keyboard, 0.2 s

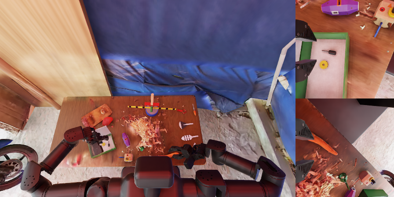R 162 1180 139, -61 79 2, -56 -45 70, 44. L -347 1175 232, 14 98 14, -89 18 -41, 40. Camera 1268, -1 90 44, 100 1 0

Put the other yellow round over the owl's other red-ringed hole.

R> d14 f6 w2 k5 e6 l2 L> a8 f6 s2 k2 q6 j1
